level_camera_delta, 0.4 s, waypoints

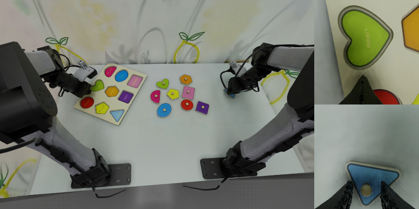R 377 559 379, -5 99 14, 96 1 27, 34. L -289 554 357, 20 94 27, 85 -4 -52, 0. Camera 578, 3 88 47, 100 -4 0

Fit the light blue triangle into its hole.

R500500501501500500495 L497506503501500503500
